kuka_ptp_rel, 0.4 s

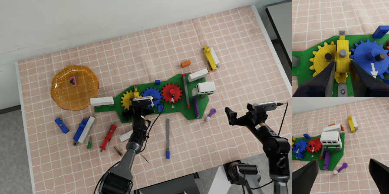R joints -17 49 -45 20 46 -16, 253 -317 259, 73 3 -69, -9 -99 -14, 90. L joints -35 111 -64 80 18 -100, 429 64 74, 70 -13 -70, -18 -98 0, 25. Camera 167 97 1180, 25 -7 -97, -27 -96 0

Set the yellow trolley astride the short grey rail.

R: GRIP(89.9)
L: PTP_REL {A1 0.36, A2 0.00, A3 0.26, A4 0.93, A5 -0.86, A6 -0.59}
L: GRIP(0.0)
